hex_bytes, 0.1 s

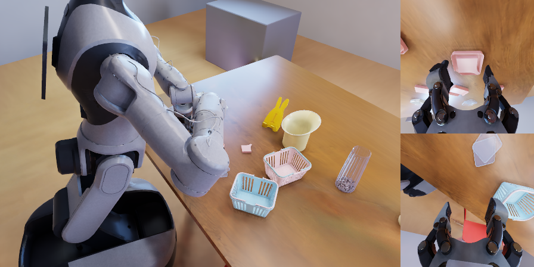R 30 786 754, 1 100 1, 99 0 -13, 76. L -76 893 1004, 0 100 0, -98 0 -19, 66. Camera 918, 0 65 76, 100 0 0

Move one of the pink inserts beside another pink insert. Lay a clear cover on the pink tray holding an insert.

8008008008008008005C28008008008008008006F9
